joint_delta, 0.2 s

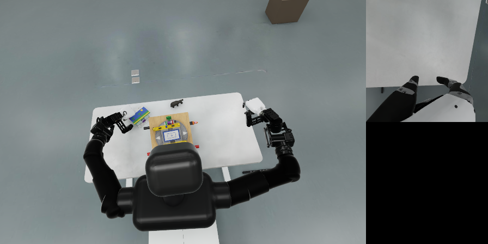R joints 49 -68 30 67 -98 5 22, 489 -446 174, 28 23 -93, 94 15 32, 30, tips -3 141 199, -2 174 212, -20 118 166, -41 123 160, -62 131 156. L joints -80 29 29 -37 106 14 -23, 580 297 41, 22 18 -96, 64 -77 1, 3, tips 14 127 198, 15 152 213, 27 115 170, 49 119 164, 70 124 158. Camera -108 -35 1151, 49 -3 -87, -8 -100 -1

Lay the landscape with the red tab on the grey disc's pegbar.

R500500500500500500500499t500501500i500500500m500500500 L476517502470503483499497t500500500r500500500
